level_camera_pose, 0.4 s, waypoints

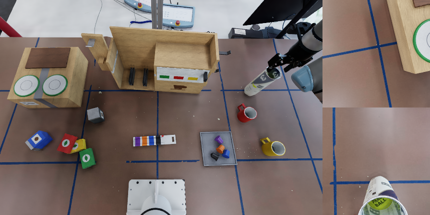R 540 583 399, 0 100 0, 100 0 1, 78. L -830 555 257, -2 100 8, 99 3 -17, 88. Camera 811, 2 94 34, 100 -2 0
R635646350500600500600500501078 L293639314498600508599503483088

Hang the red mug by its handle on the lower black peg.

R632638343502600497599498517088
